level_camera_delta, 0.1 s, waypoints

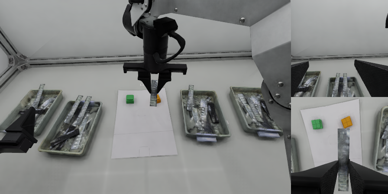R 18 304 313, -1 100 -2, 100 0 -7, 19. L -310 251 198, 3 0 100, 100 -1 -3, 88. Camera 456, -2 73 68, 100 3 0

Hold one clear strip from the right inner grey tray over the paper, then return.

R490492502502500499488 L500499500500500500500
